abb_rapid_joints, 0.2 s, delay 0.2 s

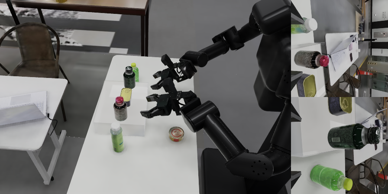R joints -17 -40 42 -106 -62 23 -48, 527 -201 116, 84 -6 -55, -5 -100 2, 86. L joints -25 42 -43 -120 64 27 49, 541 121 255, 92 -16 -36, -17 -99 0, 84. Camera 461 865 1050, 7 -71 -70, -99 -10 0
T_ROB_R: MoveAbsJ [-16.7,-39.7,41.5,-105.7,-62.0,22.7,-48.4], vmax, fine, tool0;
T_ROB_R: g_MoveTo 86.5;
T_ROB_L: MoveAbsJ [-25.3,42.2,-42.8,-119.6,64.1,27.0,49.3], vmax, fine, tool0;
T_ROB_L: g_MoveTo 83.5;

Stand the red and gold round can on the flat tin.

T_ROB_R: MoveAbsJ [-15.4,-38.4,44.3,-110.0,-61.9,24.9,-51.1], vmax, fine, tool0;
T_ROB_R: g_MoveTo 86.8;
T_ROB_L: MoveAbsJ [-21.7,46.9,-40.7,-122.9,65.6,24.8,49.3], vmax, fine, tool0;
T_ROB_L: g_MoveTo 83.8;
